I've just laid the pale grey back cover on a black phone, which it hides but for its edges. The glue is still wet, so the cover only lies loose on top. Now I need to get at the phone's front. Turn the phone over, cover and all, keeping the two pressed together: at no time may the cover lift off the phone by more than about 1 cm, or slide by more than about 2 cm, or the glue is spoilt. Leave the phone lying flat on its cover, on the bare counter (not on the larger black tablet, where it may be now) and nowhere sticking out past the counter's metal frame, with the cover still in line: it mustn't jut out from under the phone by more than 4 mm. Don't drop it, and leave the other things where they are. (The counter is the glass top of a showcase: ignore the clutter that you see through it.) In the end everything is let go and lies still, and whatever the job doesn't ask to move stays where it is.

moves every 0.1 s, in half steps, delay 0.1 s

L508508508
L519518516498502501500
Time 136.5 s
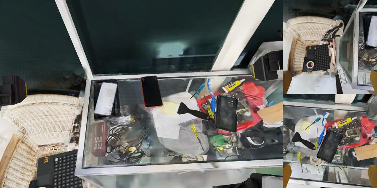C559 R589603331492588547599502514094 L413601312492587549599503513094

L535534530496504499500
L547542544496506499500
L545546544494504500500
L545552546492502500500
L547554546492502500500
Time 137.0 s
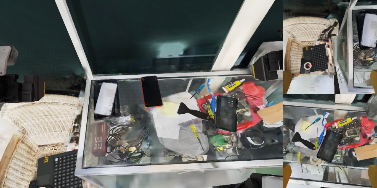C559 R589603331492588547599502514094 L421608318495588546600502506094

L550554549494502500500
L534540535
L534540535494500500500
L540542541494502502500
L552552548494506500500
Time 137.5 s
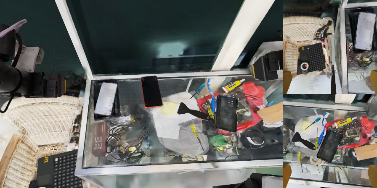C559 R589603331492588547599502514094 L430617326497590543600502503094

L538544535494502502500
L538542534494502502500
L542542541496502501500
L552554548494504500500
L538542535494502502500
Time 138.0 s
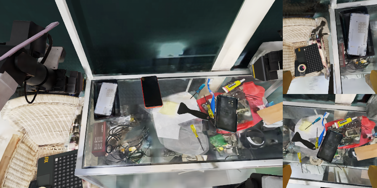C559 R589603331492588547599502514094 L439626334500592539600501498094

L538540535496504501500
L545536544498504501500
L555546552496506501500
L542532543
L541524545502504499500
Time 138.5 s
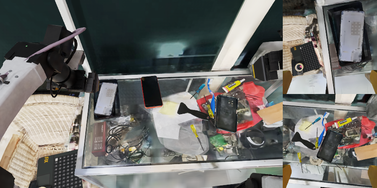C559 R589603331492588547599502514094 L447637340501595532600501493094

L544522550506504498500
L552532557504506499500
L541526539
L529524532
L522520529506500498500
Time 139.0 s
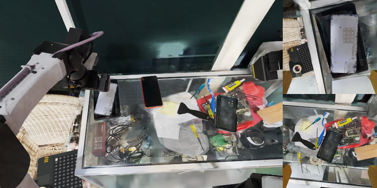C559 R589603331492588547599502514094 L454646347502596529599501490094

L521524525
L519532516
L518532512
L514530507498502501500
L511532503
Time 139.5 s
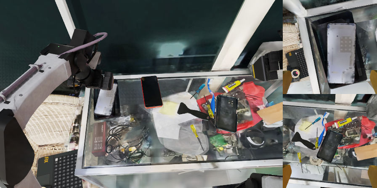C559 R589603331492588547599502514094 L456649350503595532600500490094

L511532501
L510532499
L510532499
L510526499
L510520499
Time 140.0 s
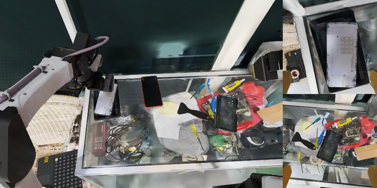C559 R589603331492588547599502514094 L456652351503595532600500490094

L511516501
L511514501
L508512500
L506510500
L506508500
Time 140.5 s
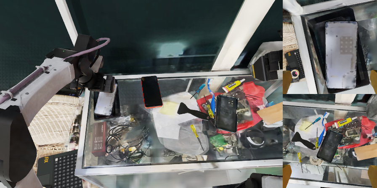C559 R589603331492588547599502514094 L457653351503595531599500489094

L506508500
L506508500
L506508500
L506508500
L504508501
L502506499
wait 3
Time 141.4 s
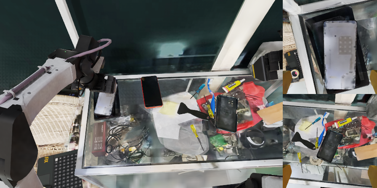C559 R589603331492588547599502514094 L458654351503595531599500489094

L504514499
L510528497
L517552493
L521566492
L514556492
L506548492
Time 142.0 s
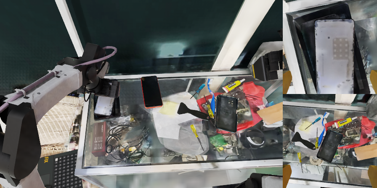C559 R589603331492588547599502514094 L461663350504595532599500488094

L503538497
L501532498
L499532496
L498528499
L496524499
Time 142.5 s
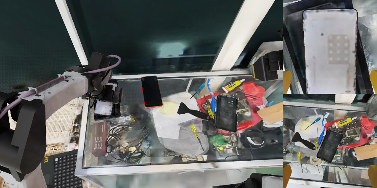C559 R589603331492588547599502514094 L463671350504595531599499489094

L498520499
L498516499
L498516501
L496518501
L496516499
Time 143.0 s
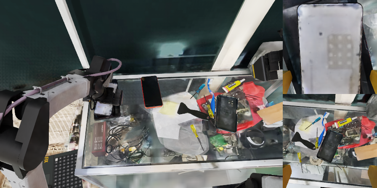C559 R589603331492588547599502514094 L463675350504595531599500489094

L496510499
L496504501
L498504499
L498504501
L498504501
L498504499
L496504499
L498504499
L498504499
L498504499
L498504499
L498504499
L498504499
L498504499
L498504499
L498504499
L498504499
L498504499
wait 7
R500500500500500500494 L500498500500500500460
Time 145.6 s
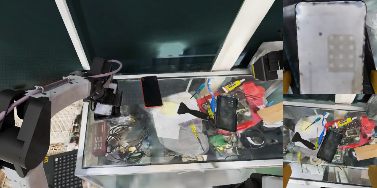C559 R589603331492588547599502514094 L463676350503595532599500489094

R500500500500500500494 L500494500500500500460
L499494498500500500460
L500494500500500500460
L500494500500500500460
L499494498500500500460
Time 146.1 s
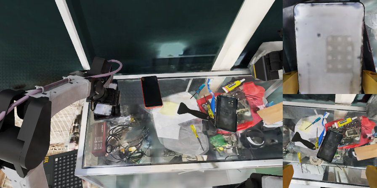C559 R589603331492588547599502514089 L463676350503595532599500489071

R488504493499498504500 L503458510506500498490
R478508487498496509500 L508424521514500496490
R456522483495496522500 L509402520513504495490
R435526480494494533500 L509384520515506494490
R413532477491494546500 L514388507517516493490
R401538476489492553500 L520392499518528491490
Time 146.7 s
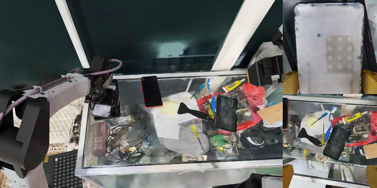C559 R584608329484589542598510516089 L462674347502596526599501489071

R391542473487492559500 L530396488520542491490
R387542470484492564500 L535408474518554491490
R384540466482492565500 L538418465516562492490
R383538465480492567500 L544422464516566490490
R383538463478492568500 L548420463516568490490
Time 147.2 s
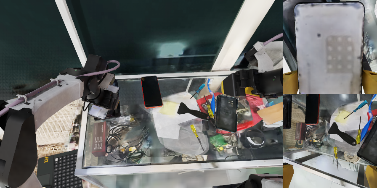C559 R565621325453582532588543518089 L464667341509596527594500467071

R384536458477494568500 L548420463518570489490
R385534456474492567500 L548420463517568487490
R388532453472492567500 L548422461517568487490
R393534454467492564500 L548422461517568487490
R398538448462490562500 L549422458517570487490
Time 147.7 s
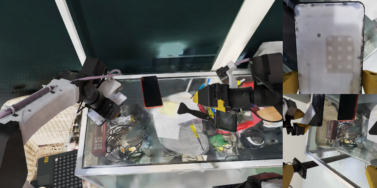C559 R543632321424560524564574519089 L469662332520596521576498435071

R399546448456490559500 L550418462521570484490
R403558445449490559500 L551414464523570484490
R406564442442488555500 L553408467525570483490
R411568438437486550500 L553406467525570483490
R418560447438488539500 L554406471524570481490
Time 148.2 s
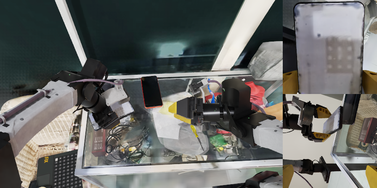C559 R522641317404524514527594521089 L474658323529595511547496412071

R422560456439492526500 L553404474525568479490
R420538478450496515500 L554402476527566478490
R418518501465500509500 L553404472525564479490
R424500518481506507500 L547410481525554479490
R428488525493508506500 L541416491525542479490
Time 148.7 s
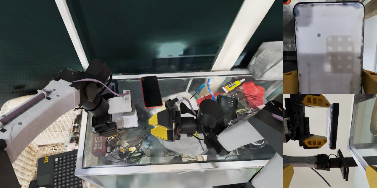C559 R505650309400509501509600500089 L478654314533594499513494401071

R449492520495508503500 L535422499524528479490
R461492516499506502500 L530426503520520480490
R481492515499506502500 L525448500512512484490
R492488510 L520472497505508488490
R496488509 L520472497505508488490
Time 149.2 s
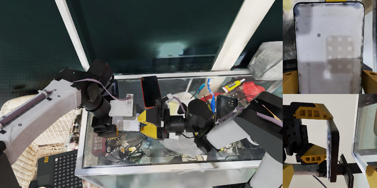C559 R498650310400508503508600497089 L480653313534594497501496400071

R496488507 L520470497505508488490
R496488507 L520470497505508488490
R496488507 L520468497505508488490
R496488507 L520468497505508488490
R496488507 L520468497505508488490
R495488505 L520466497507508488490
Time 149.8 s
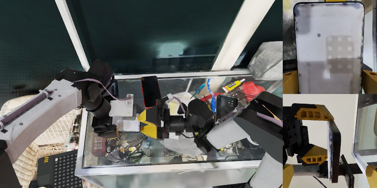C559 R498650311400508504508600496089 L480653313534594496501496400071

R495488505 L520466497507508488490
R497492503 L518468499505506488490
R497492503 L516468500505506488490
R496492501 L515468500507504488490
R498492501 L515468500508504490490
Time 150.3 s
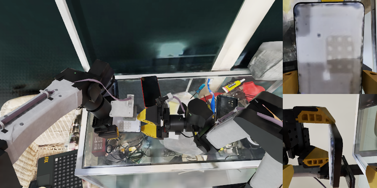C559 R497649311400508505508600496089 L480653312534594496500496400071

R498494501 L515468500506504490490
R498492501 L513468501506504490490
R498492501 L513468501508504490490
R498492501 L515468500508504490490
R498492501 L513468501506504490490
R498492501 L515468500506504490490
R498492501 L515468500506504490490
R498494501 L513468501508504490490
L513468501508504490490
L513468501506504490490
L513468501506504490490
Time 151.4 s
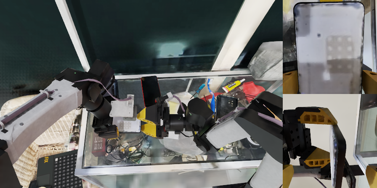C559 R497648312400507505507600497089 L480653312535594496500496400071

L515468500508504490490
L515468502508504490490
R492508500500500500460 L513468501506504490490
R484516502500498500460 L515468500506504490490
R480522503500498500460 L515468500506504490490
R482532503497500497460 L515468500508504490490
R484530500497500497463 L513468501508504490490
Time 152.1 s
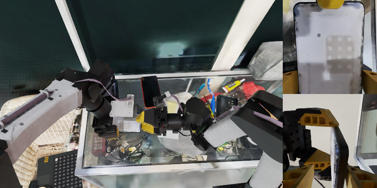C559 R495650312400507504507600497027 L480653312535594496500496400071

R485512500500498500482 L515468500506504490490
R485506500502498501489 L515468500506504490490
R487506499502498501489 L515468500506504490490
R495502497502500501489 L516468500506504490490
R502496493 L516468500506504490490
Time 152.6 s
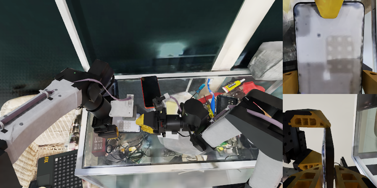C559 R495651313400508505508600495012 L480653313534594496500496400071

R502496493 L516468500505504488490
R502496493 L516468500506504490490
R502496493 L516468500506504490490
R502496493 L516468500505504488490
R502496493 L516468500505504488490
R500498494 L515468500506504490490
R501498496 L515468500506504490490
R501498496 L515468500506504490490
R501500496 L515468500506504490490
R501498496 L515468500506504490490
R501500496 L515468500506504490490
R501500496 L515470502508504490490
R499500496 L514470505508504490490
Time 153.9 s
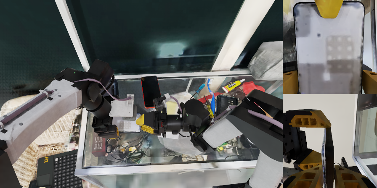C559 R495651312400508505507600495011 L481653313535594496499496400071

R500502494 L513474503506502492490
R501506496 L513476501504504493490
R500506494 L513478501504504493490
R500508494 L513478503504502493490
R500508494 L513478503504502491490
R500508494 L513478501504502491490
R500508494 L513480501504502493490
R500508494 L513480501504502493490
R500508494 L513480501504502493490
R500508494 L513480501504502493490
R501508496 L512480499504502493490
R501508496 L513480501504502493490
R501508496 L512480499504502493524
R501508496 L513480501504502493524
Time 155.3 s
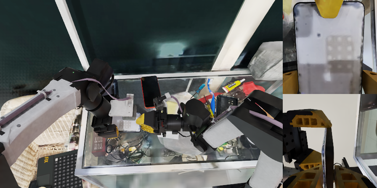C559 R495650312400507506506600496011 L481652313535593497499497400072

R501508496 L513482501502502493520
R501506502 L501490504
R501506504 L497496503
R501506504 L495498503
R501506504499502498490 L491494504
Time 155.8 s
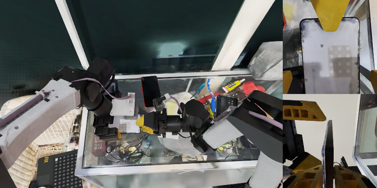C559 R495650311400507505507600498011 L483650312540592496497497400093

R501506504502500499490 L487488505
R503508503522498496490 L477476508
R502510501540496496490 L468464511504498501500
R503512503573492493490 L450460513508492498500
R503512503597490493490 L434460517509486496500
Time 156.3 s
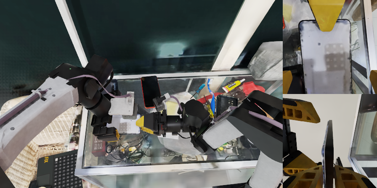C559 R495651311400508504508599511011 L482646311540591495496496400093

R503512503620486491490 L421470515507480494500
R503510505636484489490 L416482512504478493500
R503508505642482490490 L413492506500478494500
R504498507647480492490 L411500499496478493500
R502492508652478495490 L414504496496478493500
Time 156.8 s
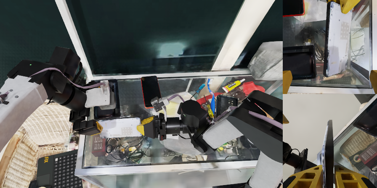C559 R496657311401515502512566574011 L468638315546588506510501401093

R502492508654478495490 L416502495498480492500
R503496510652476495490 L436504492498484494500
R503500510650476496490 L453508494497490497500
R503504510649474494490 L473514491496494499500
R504510509649472494490 L481516491496496501500
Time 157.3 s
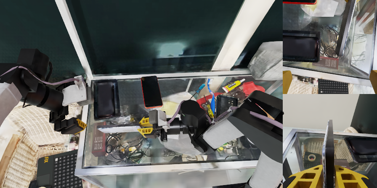C559 R496659311402519501498481598011 L456635315551585512522501402093

R504516509647472492490 L485518490494496502500
R504518507646472490490 L485518490492496502500
R504526507636474489490 L483518490493496504500
R504532509627476489490 L481518492495496503500
R504534507599482491490 L481518492495496503500
